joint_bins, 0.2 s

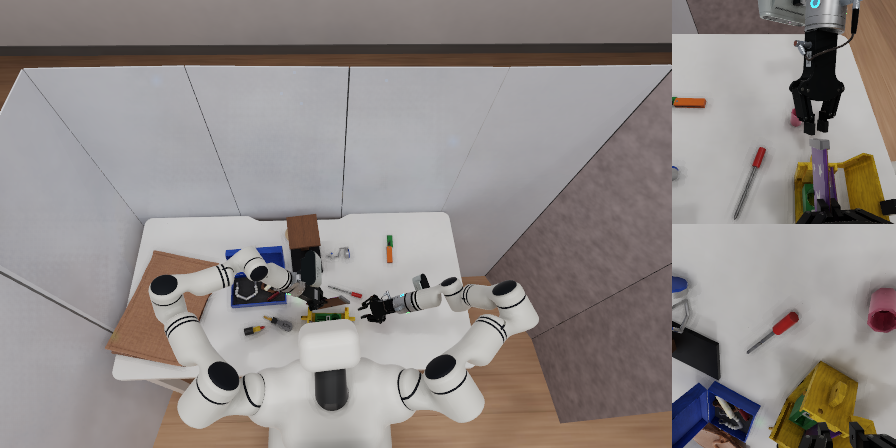R joints 48 66 1 79 4 32 15, 278 -112 110, 3 72 -69, -86 -33 -39, 22. L joints -59 -74 -38 -93 82 -48 36, 296 16 179, -1 -53 -85, -100 -1 2, 4. Camera -106 12 1395, 49 -3 -87, -3 -100 2

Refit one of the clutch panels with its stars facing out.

118 128 144 127 101 129 73 90 93 119 140 136 138 110 95 0
